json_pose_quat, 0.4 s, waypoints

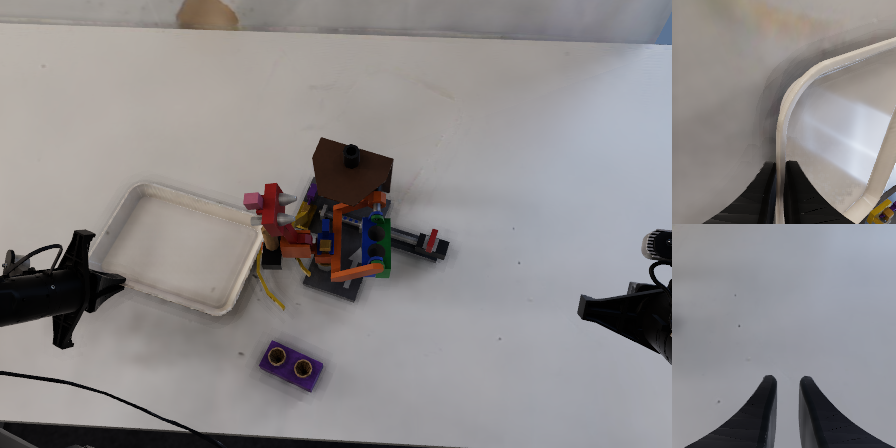R 227 -317 249, 61 -8 -79, -10 -99 2, 12. L 281 343 38, 45 -40 -80, 80 -22 56, 5. Camera -1 -14 873, 43 4 -90, 6 -100 -2
{"right": {"position": [0.227, -0.317, 0.249], "rotation": [0.025, 0.945, -0.047, 0.323], "gripper": 0.012}, "left": {"position": [0.281, 0.343, 0.038], "rotation": [0.309, 0.778, 0.543, 0.073], "gripper": 0.005}}

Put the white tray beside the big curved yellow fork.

{"right": {"rotation": [0.025, 0.946, -0.048, 0.320], "gripper": 0.011}, "left": {"position": [0.271, 0.308, 0.026], "rotation": [0.298, 0.782, 0.543, 0.067], "gripper": 0.000}}
